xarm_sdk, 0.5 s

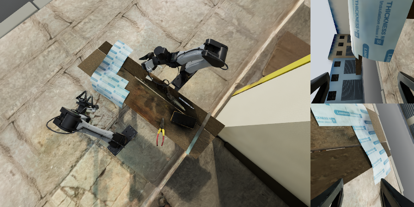R 261 -148 115, 70 53 -48, 68 -27 69, 51. L 404 265 10, 44 -89 -8, -7 5 -100, 97. Camera -110 132 1077, 12 -14 -98, -72 -69 1
right.set_servo_cartesian([261.2, -147.9, 115.3, 125.0, -33.2, 106.0])
right.set_gripper_position(441)
left.set_servo_cartesian([404.4, 265.2, 10.3, -94.4, -2.1, -153.6])
left.set_gripper_position(841)

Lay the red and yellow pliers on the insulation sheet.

right.set_servo_cartesian([221.7, -101.6, 141.4, 127.9, -32.9, 112.7])
right.set_gripper_position(450)
left.set_servo_cartesian([406.5, 266.2, 54.4, -93.3, 0.9, -155.2])
left.set_gripper_position(850)
